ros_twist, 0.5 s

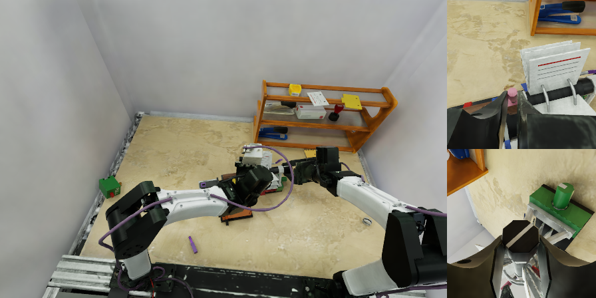R 397 -171 111, 63 27 -73, -71 -18 -68, 38. L 355 -5 164, 95 -2 -30, -1 -100 2, 10. Camera -83 53 819, 62 4 -79, 8 -100 2

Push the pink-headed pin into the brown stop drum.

right_twist: {linear: {x: 0.000, y: 0.000, z: 0.000}, angular: {x: 0.00, y: 0.00, z: 0.00}}
right_gripper: {position: 0.023}
left_twist: {linear: {x: -0.005, y: 0.002, z: -0.019}, angular: {x: 0.00, y: 0.00, z: 0.00}}
left_gripper: {position: 0.000}
